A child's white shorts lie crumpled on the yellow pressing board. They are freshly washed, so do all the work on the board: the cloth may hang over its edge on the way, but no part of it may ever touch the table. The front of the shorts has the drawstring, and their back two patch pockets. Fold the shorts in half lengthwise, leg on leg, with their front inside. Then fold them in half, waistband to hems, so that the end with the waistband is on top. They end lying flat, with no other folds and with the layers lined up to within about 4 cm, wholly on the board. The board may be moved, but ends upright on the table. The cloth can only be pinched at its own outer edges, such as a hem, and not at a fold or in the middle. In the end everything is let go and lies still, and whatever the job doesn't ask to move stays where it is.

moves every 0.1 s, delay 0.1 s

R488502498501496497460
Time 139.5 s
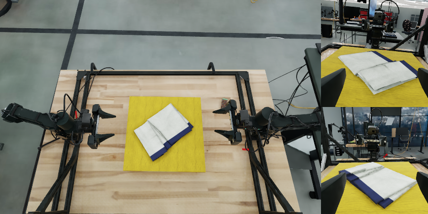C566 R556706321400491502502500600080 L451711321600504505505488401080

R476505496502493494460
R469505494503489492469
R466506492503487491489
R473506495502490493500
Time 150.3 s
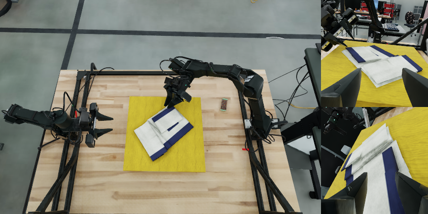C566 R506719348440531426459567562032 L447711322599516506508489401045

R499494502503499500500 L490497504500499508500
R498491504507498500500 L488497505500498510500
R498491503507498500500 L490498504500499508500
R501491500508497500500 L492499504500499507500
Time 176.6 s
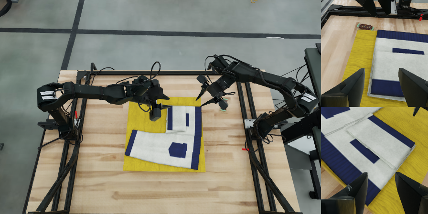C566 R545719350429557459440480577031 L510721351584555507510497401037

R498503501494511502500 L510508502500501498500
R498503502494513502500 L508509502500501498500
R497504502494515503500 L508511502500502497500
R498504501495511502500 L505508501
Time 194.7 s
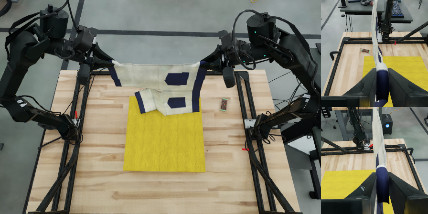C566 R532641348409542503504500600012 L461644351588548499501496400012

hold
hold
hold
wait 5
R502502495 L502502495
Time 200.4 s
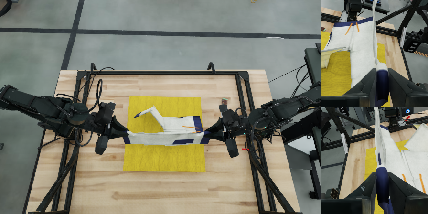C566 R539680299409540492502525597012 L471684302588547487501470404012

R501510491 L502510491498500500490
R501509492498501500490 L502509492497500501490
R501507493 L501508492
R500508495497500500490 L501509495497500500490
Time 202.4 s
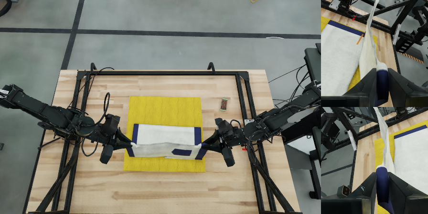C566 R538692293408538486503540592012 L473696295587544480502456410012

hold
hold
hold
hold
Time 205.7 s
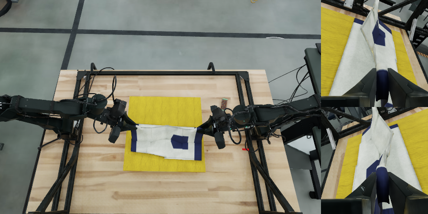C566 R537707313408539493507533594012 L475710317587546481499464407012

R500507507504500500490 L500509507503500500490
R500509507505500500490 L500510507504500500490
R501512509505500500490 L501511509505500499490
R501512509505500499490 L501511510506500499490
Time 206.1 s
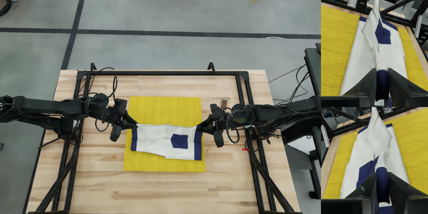C566 R538710316408539495507528596012 L475714320587547483499468405012

R500512510505500499490 L500511509506500500490
R500512509505500499490 L500512509505500500490
R500512508505500500490 L501511508505500500490
R501509506504499500490 L501509507504500499490
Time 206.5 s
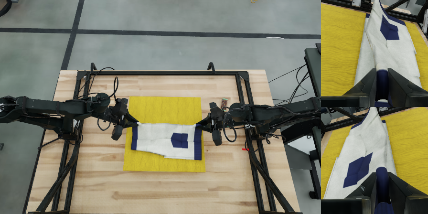C566 R538715320409541498507520598012 L475719324587548487499475403012

R501510505 L501508505
R500509504502500500490 L500508506
R500509503 L500509505501500500490
R500507504 L500508503
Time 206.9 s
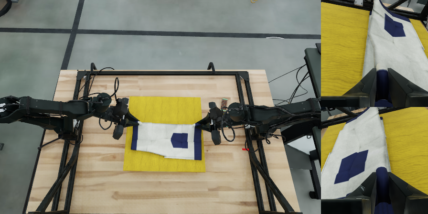C566 R538718321409540499506518598012 L475722326587548487498477403012

R501508503 L500507503502500500490
R500507503501500500490 L500507503
R500506502 L501505503
R500505502501500500490 L500505503
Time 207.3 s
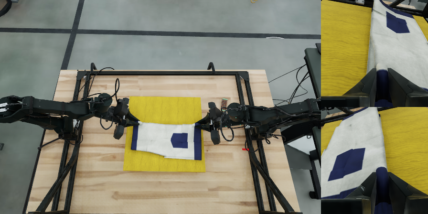C566 R538721323409540499507517598012 L475724327587548488498479402012

R500505502 L500505502501500500490
R500504502501500500490 L500505501
R500505502 L500504502
R500506502 L500504502
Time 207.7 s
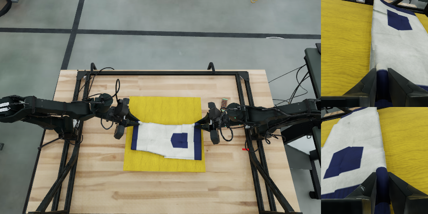C566 R538723324409541500507516599012 L475727328587548488498480402012

R500505502501500499490 L500504503501500500490
R500505502 L500505502
R500504502 L500505502
R501505502501500500490 L501504501501500499490
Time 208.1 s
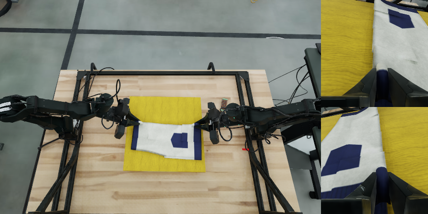C566 R538725324409541500507515599012 L475728329587548489498480402012

R501505502 L500505502
R500503501 L500504502
R500503500 L500502501
hold
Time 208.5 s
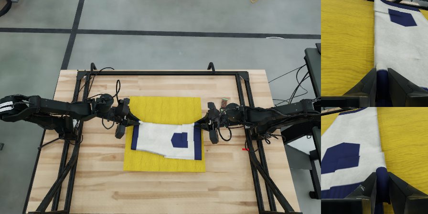C566 R538726325409541501507514599012 L475730330587548489498481402012

hold
hold
hold
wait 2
R500500500500500500520 L500500500501500501521
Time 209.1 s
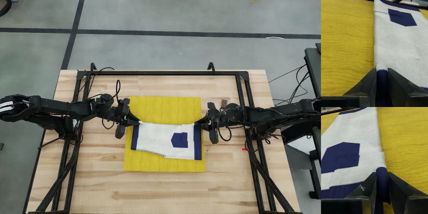C566 R538726325409541501507514599012 L475730330587548489498481402012

R500500500500500500520 L501500500501500500521
R500499500500500500517 L501499500500500500517
hold
hold
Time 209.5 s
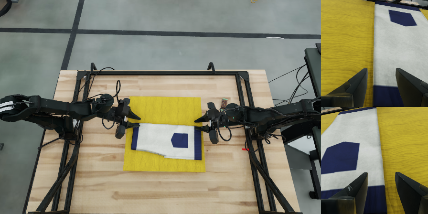C566 R538727325409542501507514599031 L475730330587548489498482402031

hold
hold
R500499500 L500498499
R500496500 L500496500
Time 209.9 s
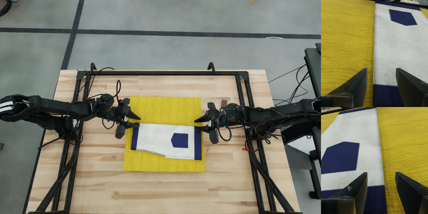C566 R538726325409541501507514599032 L475730330587548489498482402031

R500495500498503498500 L500496501501500499500
R500495500496506495500 L500497501
R501491500493511492500 L498494500501500499500
R501487500491514491500 L498489500502499499500
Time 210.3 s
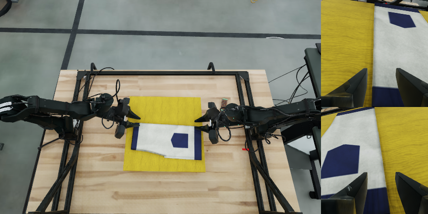C566 R538724325411545504513517598032 L475728330587547489498482402031

R502487499490515490500 L497488499502499499500
R502489498490515490500 L496488499502499498500
R503491497490515490500 L494489499
R503493496490515490500 L492490500502500499500
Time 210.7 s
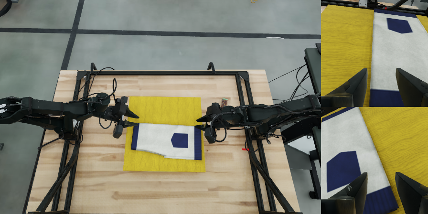C566 R538719324420558515535526590032 L474724329588546491498485401031

R504494495490514490500 L491490498502500498500
R504496495491514489500 L491489498
R503497495491514490500 L489491497501500499500
R503498495491514490500 L488492497502500499500
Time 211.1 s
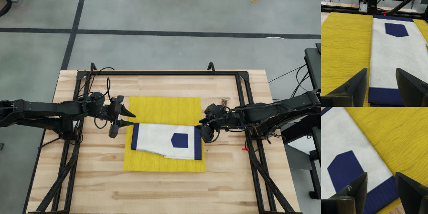C566 R538716323433571521556530577032 L470719329590544492498487401031

R502500497494509494500 L492496498
R503500497494509494500 L492496499
R503501496493510493500 L489494498501500499500
R503501496494509494500 L490495498
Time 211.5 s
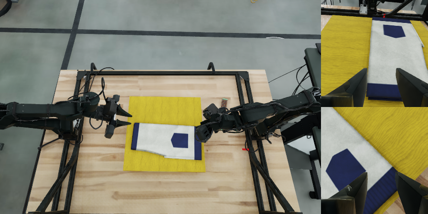C566 R539715322445580523572531562032 L466716328590543493498489401031

R502502497495509494500 L490496497501500499505
R502502495494510493500 L489495497501500499505
R503502495493510493500 L489496498
R503503496493509494500 L489496498501500499500
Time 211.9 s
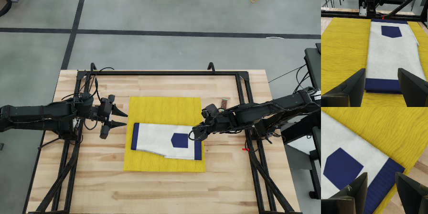C566 R539716320454586524581529552032 L462714327591542494498490401036

R503504497494509493500 L487496497
R502503496494509493500 L486496498502499499500
R502503496494509494500 L486496497
R502504497494509494500 L486497497
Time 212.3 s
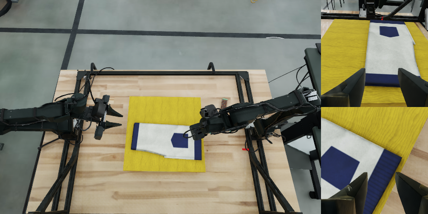C566 R540717319466592521589525537032 L457712326592540495498492400036

R502504497494509493500 L486496497501500499500
R502503498495507495500 L491497498
R502504498496506496500 L491498498501500499505
R501504498495507495500 L488497497501500499505
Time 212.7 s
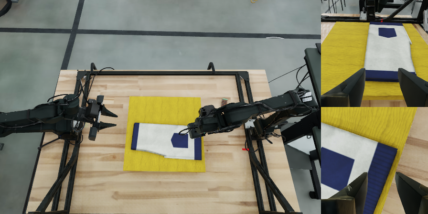C566 R541719319474595518594520527032 L452710325593538495498493400037

R501504498495508494500 L485498497
R502504498496507495500 L488498498
R502504498496507495500 L489497498501500499500
R501504498495507495500 L487497497
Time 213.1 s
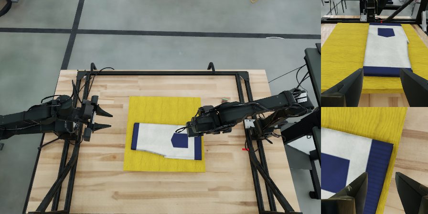C566 R541720318483597514597515516032 L447709324593536496498494400040

R501504498495508495500 L486497497502500499500
R501504498495507495500 L487499497
R501504499495507495505 L487498498
R501504499496506496505 L488498498
